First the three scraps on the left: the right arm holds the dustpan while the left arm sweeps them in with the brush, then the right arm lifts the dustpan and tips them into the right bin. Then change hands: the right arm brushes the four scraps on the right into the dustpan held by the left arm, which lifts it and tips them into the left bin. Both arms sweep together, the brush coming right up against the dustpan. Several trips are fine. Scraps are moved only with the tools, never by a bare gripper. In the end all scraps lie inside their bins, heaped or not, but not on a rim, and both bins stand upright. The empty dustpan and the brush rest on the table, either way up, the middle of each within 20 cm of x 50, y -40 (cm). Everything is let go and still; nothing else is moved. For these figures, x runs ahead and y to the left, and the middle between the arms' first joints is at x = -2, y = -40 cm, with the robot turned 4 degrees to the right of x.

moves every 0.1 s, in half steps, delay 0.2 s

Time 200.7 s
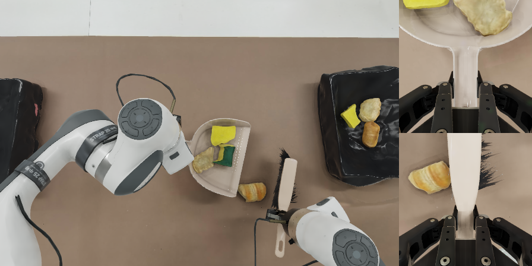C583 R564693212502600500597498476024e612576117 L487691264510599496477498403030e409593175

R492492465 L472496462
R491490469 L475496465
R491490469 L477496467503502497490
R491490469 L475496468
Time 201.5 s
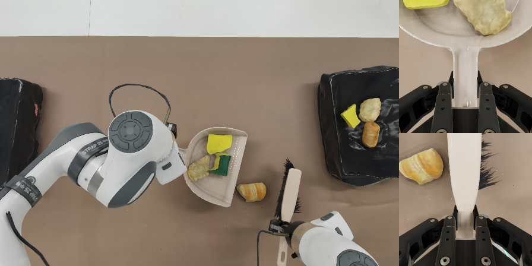C583 R566694206502600501596498474024e615577110 L484691259510599496474498403030e408589170

R484488485 L485496481
R484488485 L484496482
R484490485 L484496485
R486490486 L488496489
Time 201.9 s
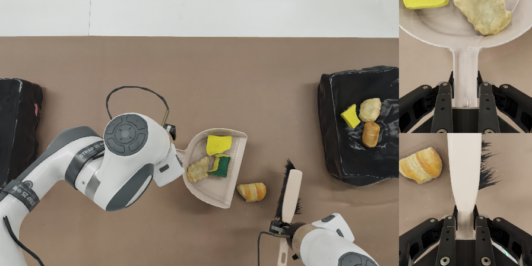C583 R566694205502600501596498473024e615577109 L483691258512599496474499403030e408588168

R488492489 L494496494
R496494493
R497498497 L504500501
L506502503
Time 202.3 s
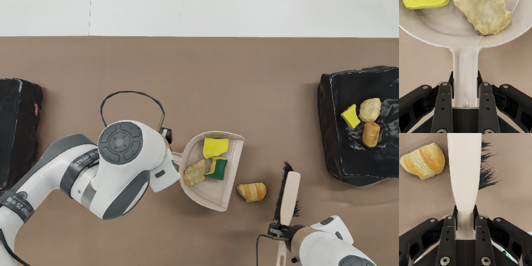C583 R565693204501600501596499473024e616578108 L481690256511599497474500403030e409586164

L506504503
L507502504
L509502503
L509502503
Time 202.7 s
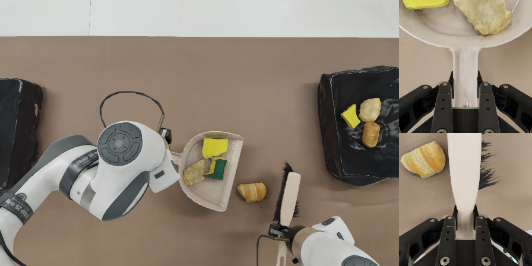C583 R564692203500600500596500472024e617578107 L480690256511599497474500403030e409586164

L509502503
L506502503
L504502504
L504502504
L504502504
L504502504
L504500504
L504500504
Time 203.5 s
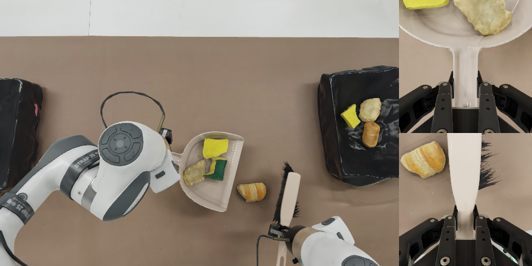C583 R564692203500600500596500473024e617578107 L481690256511599497474500403030e409586164

L503500503
hold
hold
hold
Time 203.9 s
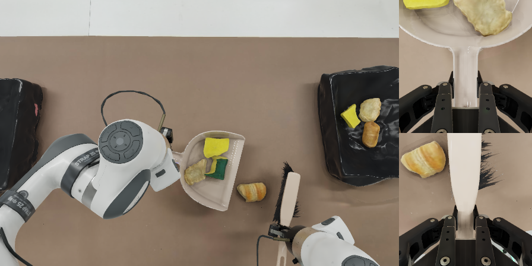C583 R564692203500600500596500473024e617578107 L481690257512599497474500403030e409586165

hold
hold
hold
hold
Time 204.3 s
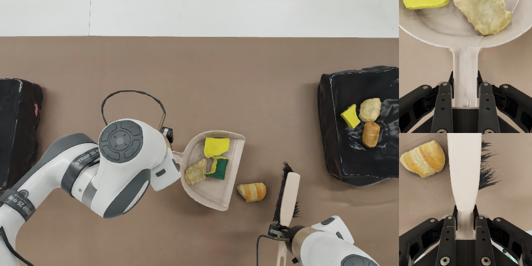C583 R565693203500600499596500473024e617578108 L481690257512599497474500403030e409587165

R500498503
R497516514 L509518508500502508490
R495536523 L520536519502502516490
R491558524 L527558518503502520490
R488576521 L534574513503500520490
R489572514 L528570508503498514490
R492560509 L517556508503498511490
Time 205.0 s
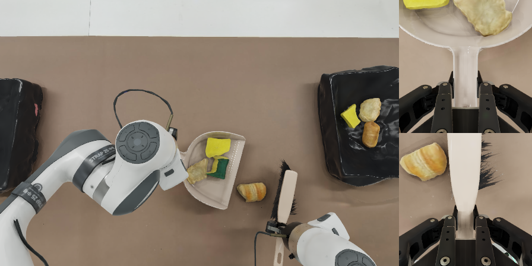C583 R564695205500600500596500473024e615577111 L483693257507600498473500404030e410588168

R468536511 L513530510504498507490
R444516515 L514510511506498506490
R421502522 L519500509507498504490
R406498526 L523500505506498506490
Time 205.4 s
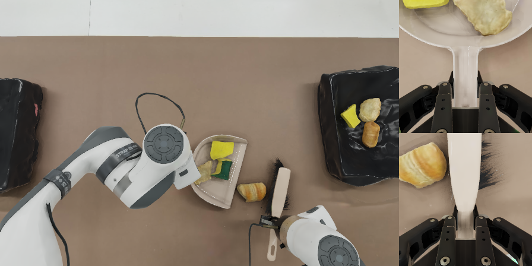C583 R562705207500600499596500473024e610575121 L488703256501600497472497404030e413593174

R402498528 L524502504504498504490
R400502529 L526502502504498504490
R406498529 L523504502504496504490
R409492529 L521504504504496504490
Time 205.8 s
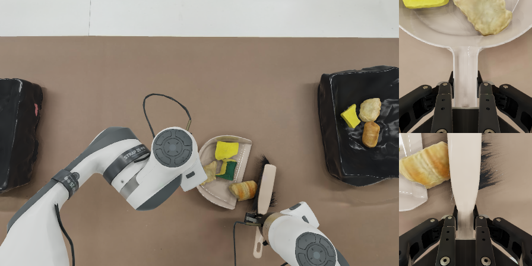C583 R550705209499600500597500475024e605575126 L492702256501600498472498404030e414593175

R417492526 L517502505503498506490
R424492521 L517502505
R448496511 L509502508
R466498506 L506502508
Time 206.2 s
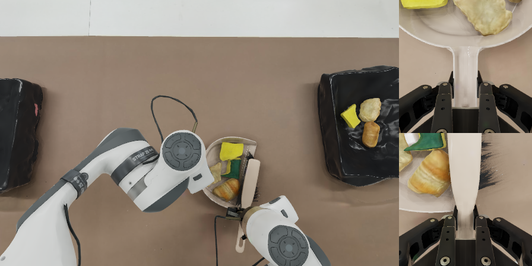C583 R538704213499600500597501475024e600576133 L496703254501600498472499404030e416594175

R500486494 L500498508501496499490
R527470487 L493492510501496493490
R548452479 L487488510500496489490
R565434476 L482484510498496484490
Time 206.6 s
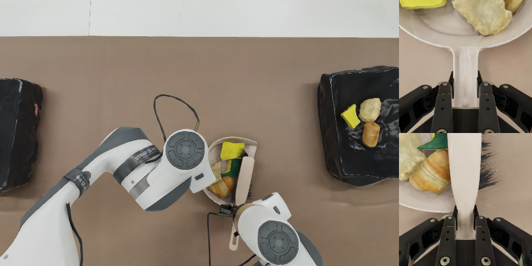C583 R534703215499600500597501475024e599576135 L496702255500600498472498404030e416595176

R559424476 L472474509498484487490
R549424475 L461468507500470489490
R535428475 L455464504501458493490
R526434478 L449462501504450496490
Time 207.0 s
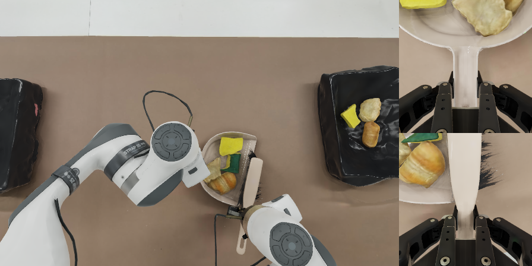C583 R540696214500600498596500473024e602575130 L494701258506600497476498403030e414594176

R521436484 L445462494504446498490
R517436488 L440464493506446500490
R511440497 L438468493504444501490
R507444501 L435470496506444500490
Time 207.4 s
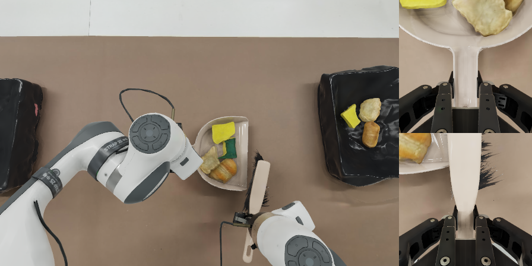C583 R542687212500600499596500473024e607575123 L489697261511599497499497400030e411592174

R509460503 L435470496506444500490
R511474500 L435472496506444500490
R513484498 L435472496506444500490
R514488497 L435472496506444500490
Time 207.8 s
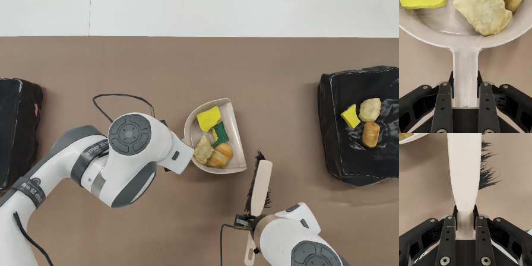C583 R541681212499600500596500473024e608575121 L483693262512599500525497403030e410589169

R514488497 L435472496507444501490
R514488497 L435472496507444501490
R511488497 L436472494507442501490
R508488497 L436472494506442500490
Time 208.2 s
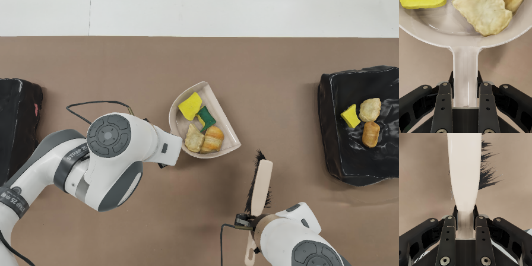C583 R541681212500600499596500473024e608575121 L476690265512599504550497413030e410586164

R504492496 L436472494506444500490
R501498496 L436472494507444501490
L436472494507444501490
R500506497 L438474493507444501490
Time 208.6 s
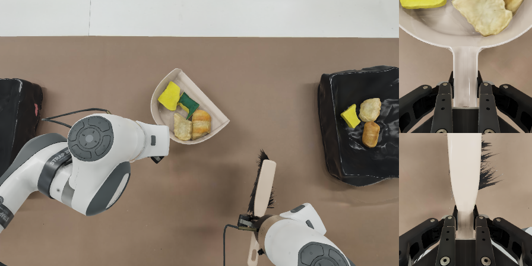C583 R543679212500600499596500473024e609575119 L470687266511599507569497427030e410584161

R500506497 L438474493507444501490
R500506497 L438474493507444501490
R499504499 L439474494507446501490
L443476493507452501490
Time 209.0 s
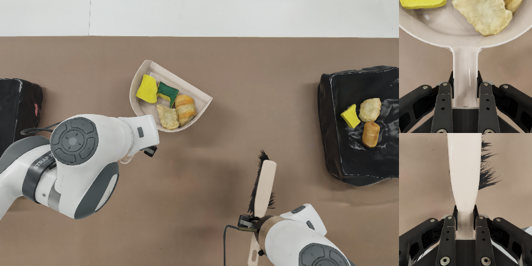C583 R543679212500600499596500473024e609575119 L463683268509599511587498451030e410583157

L449480490507458501490
L459486485506472503490
L463490484506476503490
L464490485504476504490
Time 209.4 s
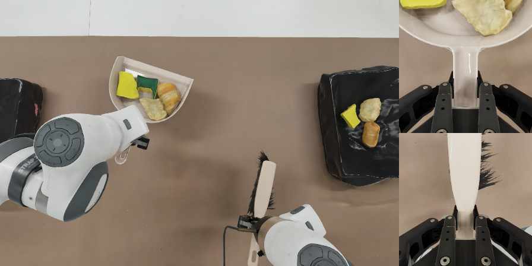C583 R543679211500600499596500473024e609575119 L457680270507599514596498471030e409582154

L463488487506476506490
L462488488506476506490
L459486488506476506490
L460488487506480506490
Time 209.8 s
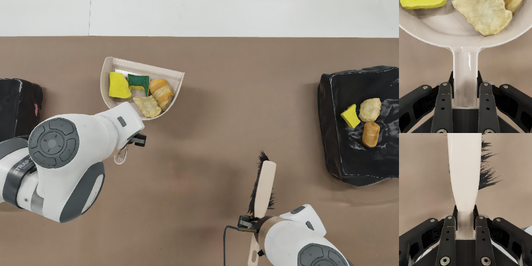C583 R543679211500600499596500473024e609575119 L455679270506599515598497481030e409581154

L464490485504486507490
L469494484504490507490
L473496482504494507490
L473496482504494507490
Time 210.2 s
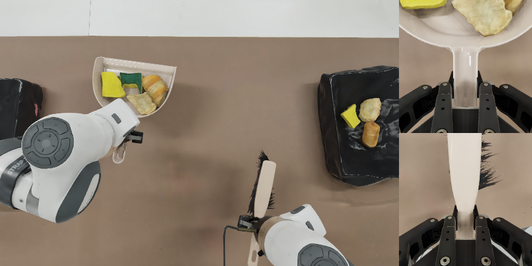C583 R543679212500600500596500473024e609575119 L454678271506599516599496488030e409581153

L473496482504496507490
L477496484504496507490
L483496489504498507490
L491498495504498504490
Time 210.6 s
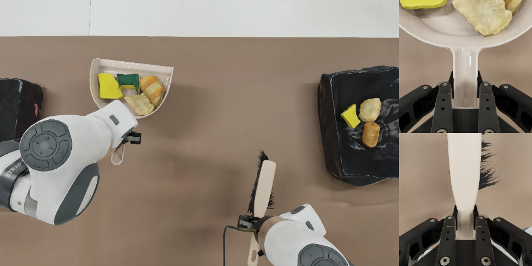C583 R543679212500600500596500473024e609575119 L452678270504599516599497489030e409581152

hold
L502502504
L503504506
L503502506
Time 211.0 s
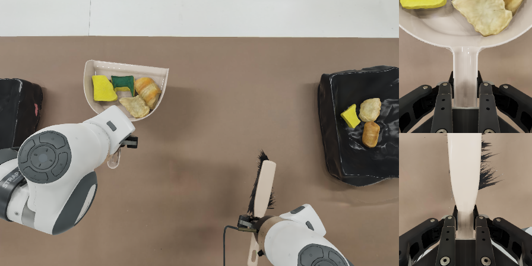C583 R543679212500600500596500473024e609575119 L450677268502598518600500491030e410580148

L506502506
L506502506
L504502504
L503502506
L503502506
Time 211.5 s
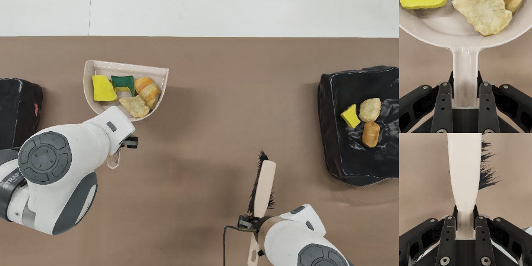C583 R543679212500600500596500473024e609575119 L450678268502598518600500491030e410580148

L503502506
L504502504
L504502504
L504502504
L503502506
L503500506
L503500506
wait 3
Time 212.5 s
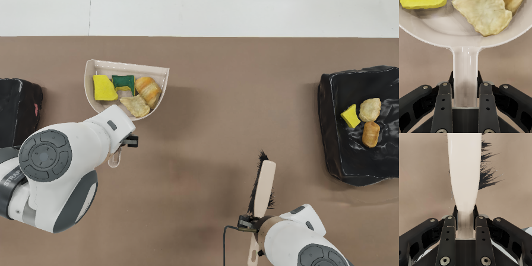C583 R543679212500600500596500473024e609575119 L450678269502598518600500491030e410580149

hold
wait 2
R494504503501494499490 L484496502499484501490
R489508509500486500490 L470492505497468500490
R485512510500480500490 L458488509496456502490
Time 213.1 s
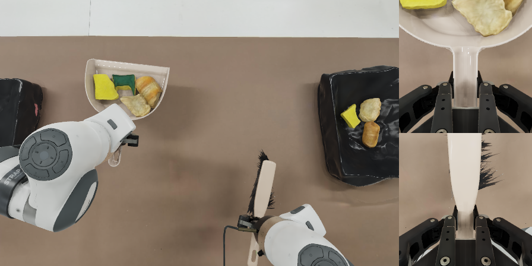C583 R543679212500600500596500473024e609575119 L450678269502598518600499491030e410580149

R483516515500476500490 L449488512494450500490
R481516517499474499490 L448488514494448500490
R478516517499472499490 L449490515493448499490
R476514519499470499490 L451490514493448499490
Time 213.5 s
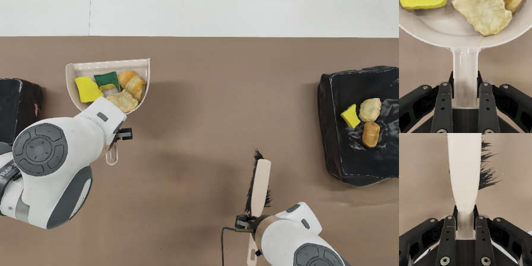C583 R541681212499600500598501479024e608575120 L445676271498598517599500513030e409580150

R474512519499470499490 L452490515494448497490
R474510519500470497490 L452490515494446497490
R474510522500470497490 L452490515494446497490
R474510522500470497490 L451490514494446497490
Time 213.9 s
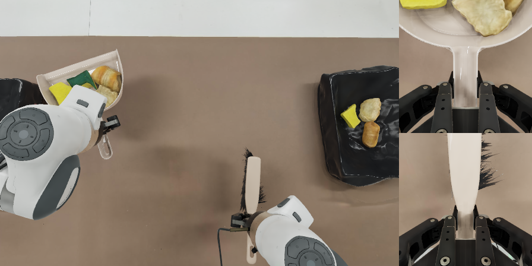C583 R539683214499600500600501490024e606575124 L438675273495599514592499540030e408581152

R475512523500470497490 L452488512494448497490
R478512523500470497490 L452488512494448497490
R478512523501470496490 L452488512494448497490
R478512523501470496490 L454488514494448497490
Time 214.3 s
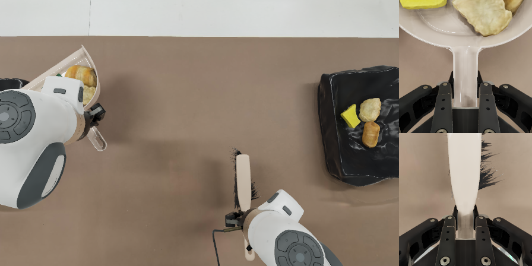C583 R536685215499600500600501500024e604575127 L432673275493599511579499561030e407581154

R478512523501470496490 L454490514494448497490
R479512525501470496490 L454490514494448497490
R481512526501470496490 L455490512494448497490
R481512526501468496490 L455488512496448496490
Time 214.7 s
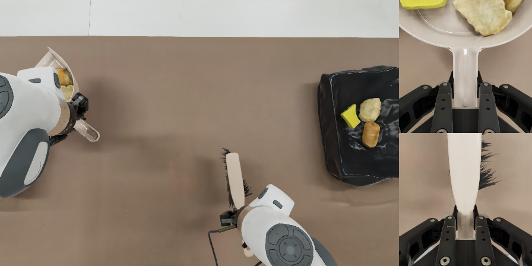C583 R533687217498600499599502512024e602575130 L423671278491599507556499583030e405583157

R481512526503468494490 L455488512496448496490
R479514527503468494490 L455488512496448496490
R479514527503470494490 L458488512494446494490
R479514527503470494490 L461488512496446493490
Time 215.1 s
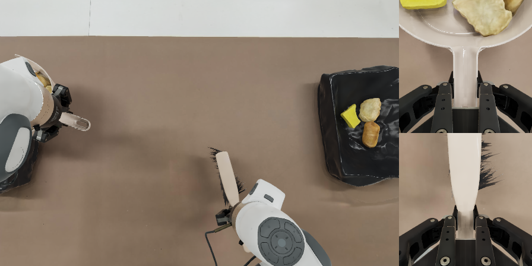C583 R530689218498600499597503524024e600576133 L416669280491600504531499595030e403584160

R482514527503468494490 L461488512497448492490
R482516527503468494490 L463488512497448492490
R482518527503468494490 L465488511497448492490
R482522527503470494490 L466470501498464476490
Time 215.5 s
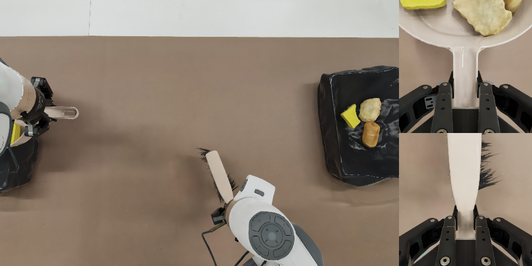C583 R527690220497600499594503533024e598576136 L409668283491600502506499600030e402585163

R482526527503470494490 L464454494499480460490
R481536526503470494490 L460438487502492449490
R481544526504470493490 L454428481504498446490
R485554524504474493490 L456424477507502446490
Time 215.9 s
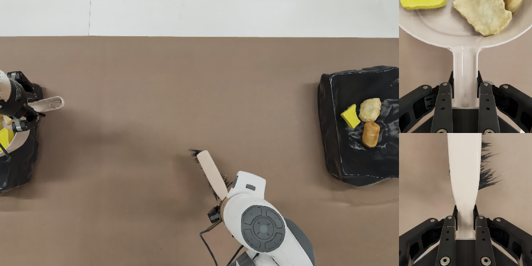C583 R525694222497600498589503545024e595577140 L402665285500600501483499599030e399586164

R489560520503478494490 L460424473509504445490
R493554519503484494490 L463428473510506446490
R499546516503486494490 L461432474512506445490
R500532514503488494490 L460438475512506445490
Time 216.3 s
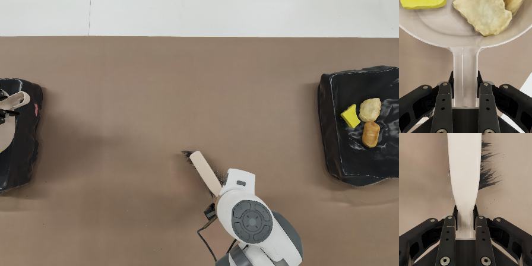C583 R522701224497600499585503552024e592579145 L391656284525597504481501598030e393586163

R502522513503490494490 L459442480512506445490
R503512511503490494490 L454446484513504443490
R503506511504490496490 L452448493514504442490
R504506510503490494490 L450454500514504445490
